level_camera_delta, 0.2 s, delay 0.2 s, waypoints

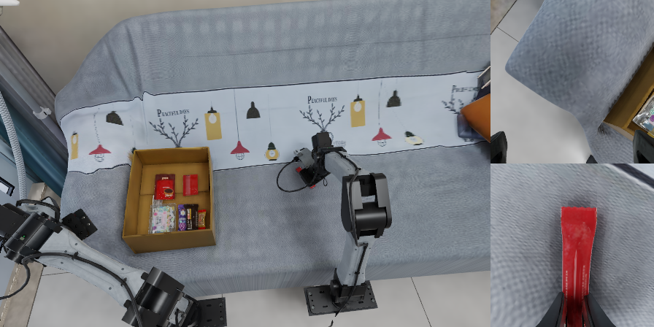R 211 967 528, -15 96 22, 83 1 56, 14. L -464 711 232, -29 89 35, 75 -1 66, 86. Camera 985, -2 85 53, 100 3 0

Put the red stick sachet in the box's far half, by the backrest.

R460440500501501500496 L500501501499500501501
